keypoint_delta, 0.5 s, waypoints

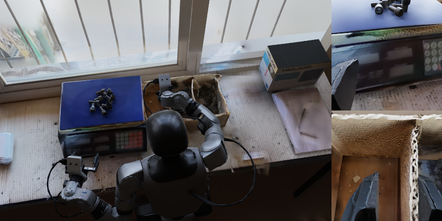R -6 1231 807, -11 72 68, 99 0 16, 33. L -293 1152 479, 12 26 96, 99 -6 -11, 80. Camera 1319, 0 86 50, 100 0 0

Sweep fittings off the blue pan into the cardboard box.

R500494499490497501504497505 L500500500
